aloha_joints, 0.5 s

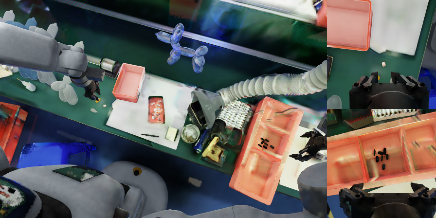R joints -125 -41 22 49 67 21 -63, 437 -671 150, 4 10 -99, 94 -35 0, 100. L joints 114 67 -45 -112 -87 29 23, 385 208 114, 0 0 -100, -98 -21 0, 29. Camera 144 -198 966, 31 11 -94, 33 -95 0
[1.987, 1.173, -0.779, -1.954, -1.519, 0.500, 0.402, 0.29, -2.174, -0.718, 0.378, 0.848, 1.175, 0.373, -1.106, 0.98]

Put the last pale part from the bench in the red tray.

[2.054, 1.234, -0.734, -1.933, -1.564, 0.420, 0.339, 0.22, -2.174, -0.718, 0.378, 0.848, 1.175, 0.373, -1.106, 1.00]
